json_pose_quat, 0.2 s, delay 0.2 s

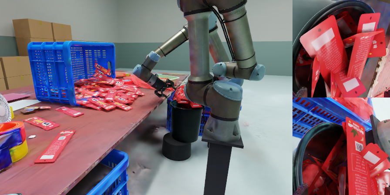R 326 -94 476, -64 -52 -57, -69 6 72, 88. L 115 -103 507, 61 -44 -66, 76 9 64, 87. Camera 62 1084 790, 35 -90 -28, -93 -36 0
{"right": {"position": [0.326, -0.094, 0.476], "rotation": [0.455, 0.679, -0.570, -0.089], "gripper": 0.088}, "left": {"position": [0.115, -0.103, 0.507], "rotation": [0.406, 0.668, 0.618, 0.081], "gripper": 0.087}}

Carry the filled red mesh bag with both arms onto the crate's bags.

{"left": {"position": [0.081, -0.107, 0.498], "rotation": [0.433, 0.698, 0.567, 0.066]}}
